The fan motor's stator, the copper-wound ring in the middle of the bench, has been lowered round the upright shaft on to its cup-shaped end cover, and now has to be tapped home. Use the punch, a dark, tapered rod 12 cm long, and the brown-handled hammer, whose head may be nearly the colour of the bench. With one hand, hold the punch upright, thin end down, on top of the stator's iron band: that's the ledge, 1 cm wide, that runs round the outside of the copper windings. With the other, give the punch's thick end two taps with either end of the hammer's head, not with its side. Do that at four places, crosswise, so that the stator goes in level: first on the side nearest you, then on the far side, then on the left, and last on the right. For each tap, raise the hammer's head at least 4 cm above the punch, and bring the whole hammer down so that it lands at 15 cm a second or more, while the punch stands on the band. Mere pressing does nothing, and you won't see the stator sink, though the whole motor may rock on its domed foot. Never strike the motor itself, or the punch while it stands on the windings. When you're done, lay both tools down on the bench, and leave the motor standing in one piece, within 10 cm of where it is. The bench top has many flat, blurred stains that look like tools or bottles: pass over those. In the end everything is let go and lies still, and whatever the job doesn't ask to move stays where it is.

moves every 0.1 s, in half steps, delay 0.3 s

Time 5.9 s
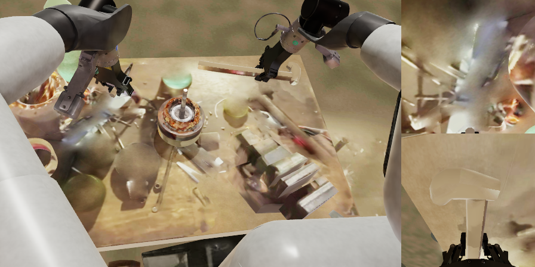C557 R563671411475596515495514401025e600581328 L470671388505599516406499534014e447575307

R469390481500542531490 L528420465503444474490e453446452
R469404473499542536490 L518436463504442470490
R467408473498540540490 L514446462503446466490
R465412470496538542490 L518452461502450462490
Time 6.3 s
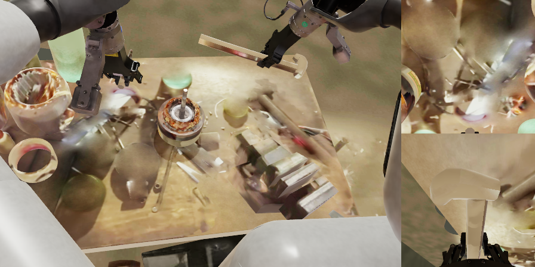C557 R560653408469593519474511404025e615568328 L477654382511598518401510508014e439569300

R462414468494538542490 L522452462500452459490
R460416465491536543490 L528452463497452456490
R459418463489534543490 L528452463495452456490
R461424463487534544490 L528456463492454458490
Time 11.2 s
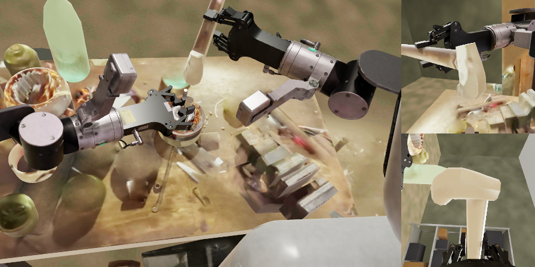C557 R516598371413504550495400498025e647597308 L512631351586519548547508412014e419578262

L501508496
L500508498
L498508498
L499508496
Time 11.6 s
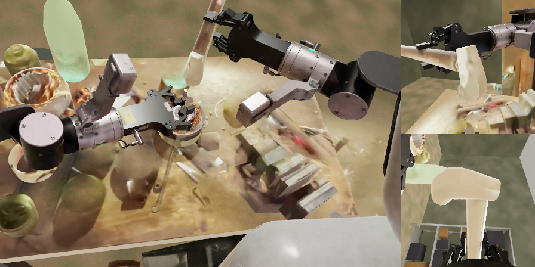C557 R516599371413504550495400499025e647598307 L512631351586519548547508412014e419579262

L498508498
L498508498
R500572500 L498508498
R500642500 L498508498
R499548496495500497490 L498508498
R499402496 L498508498
R496382499 L498474498
R499442506507498504490 L498442498
R488500530 L466438528
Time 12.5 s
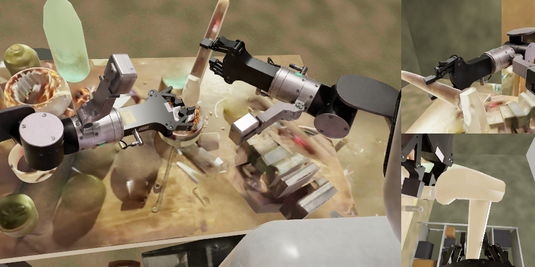C557 R516611371414507550493400502026e646601306 L513631351586519547547508412014e419578262

R476500556 L435444560502500498490
R479496585 L445470599498498500490
R487494604e448504534 L478480620496498499490
R505490597e460502525 L527494606496500499490
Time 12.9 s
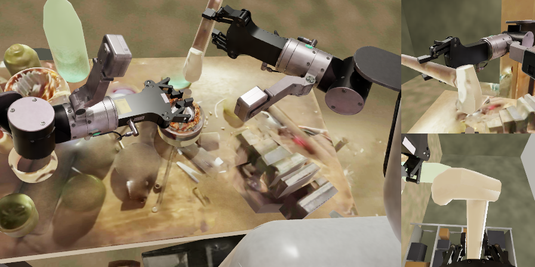C557 R515600375413505550494400500025e644598309 L508624353586521546546505411014e418577261

R515490578 L558504587e534536584
R509492545 L546522544e526536552
R501488523 L518534512
R495490505 L500522502
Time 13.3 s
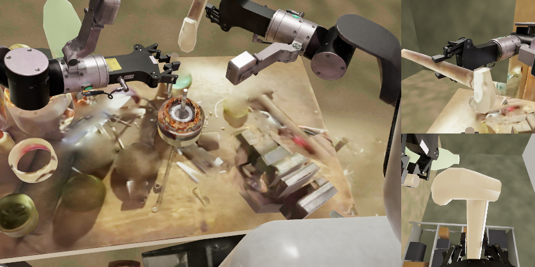C557 R513601393413505549494400500025e636598315 L506624373585524547548501412014e422579273

R498490502 L502504500
R498492500 L502494502
R498492500 L502494502
R498490500 L502494502
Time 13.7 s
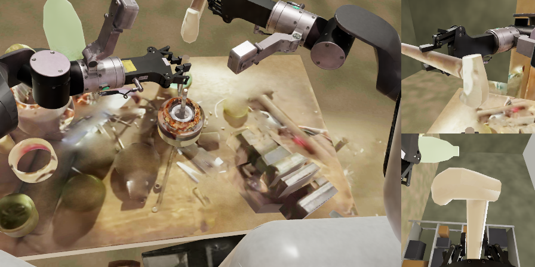C557 R514601398413505550494400500025e634598316 L510630377586523546547501412014e425583279

R498492500 L500496502
R498492500
hold
hold
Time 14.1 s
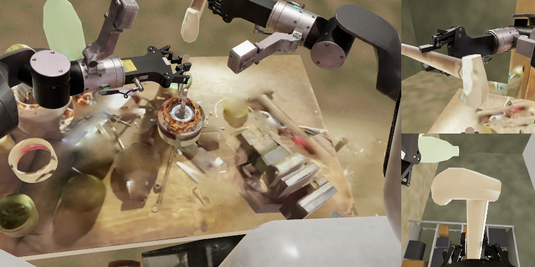C557 R514600398413505550494400499025e634598316 L510629377586523546547501412014e425583279

hold
hold
R500500498500500498490 L500504500501500496490
R498500498501500496490 L502510500501500494490
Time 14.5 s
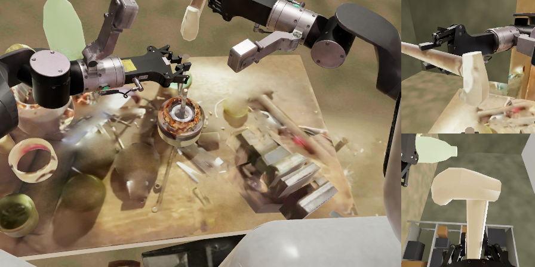C557 R514599398413504550494400499025e634597316 L510629377586523546547502412014e425584279

L500518500
L500516498
R500574500 L500510498
R500642500 L500508498
R501554496495500495490 L500508498
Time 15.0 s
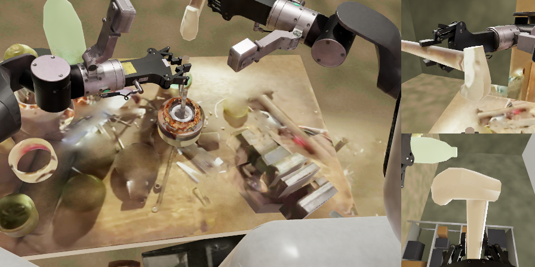C557 R514599397413505549494400499025e634598316 L510631377586520547547501412014e425585280

R499410496495500497490 L498508498
R496458497 L498506500
R500588502 L498506500
R503560496495500495490 L498506500
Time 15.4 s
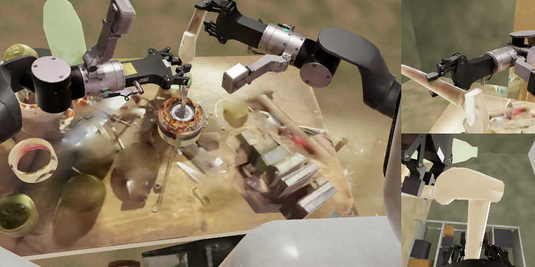C557 R514610397414508550491400501026e633601315 L511631377586519547547501412014e426585280

R501416496495500497490e509480504 L498504498
R495384497e507478507 L500470498
R496446499 L500438500
R483508482 L480436490
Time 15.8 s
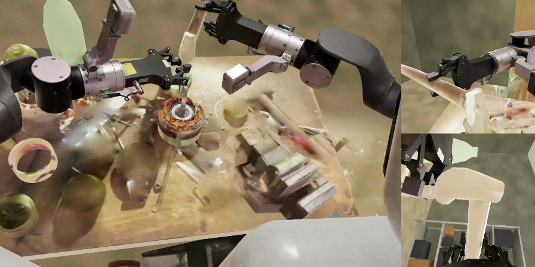C557 R514610397414508550492400501026e633601315 L511631377586519547547501412014e425585280

R471506470 L461440482507500495490
R453502450 L446466463507500495490
R445504438 L443478448509500496490
R453504441 L458498447507498495490
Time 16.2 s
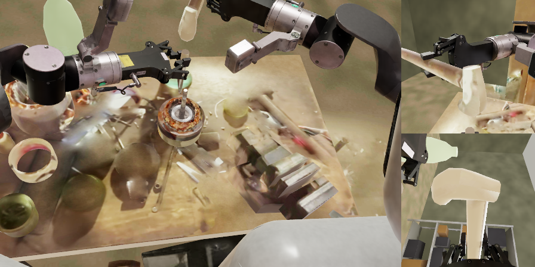C557 R512599396414505550493400499025e633599316 L508624375586521546547500412014e423582276

R465504450 L474514450505498497490
R481504474 L492534470
R489504485 L497542493
R495504495 L502524502
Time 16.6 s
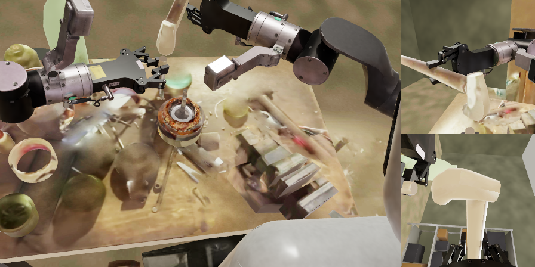C557 R503599386414505550493400499025e631601316 L499622365587516547547503412014e420580266

R497504495 L502504500e502514500
R497504495 L502494502e501510496
R498502498 L502490502
R498504498 L499488504
